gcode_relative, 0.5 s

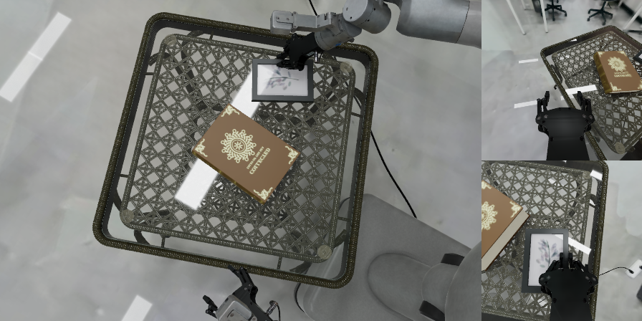R 614 -297 53, 51 28 -81, 49 -87 1, 14. L 464 237 142, 80 -12 -59, -15 -99 0, 69. Camera 481 136 937, 10 -17 -98, -86 -51 0

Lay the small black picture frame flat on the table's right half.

T1 G91 G1 X-0.3 Y0.0 Z-18.5 A0.0 B0.0 C0.0 S0.0
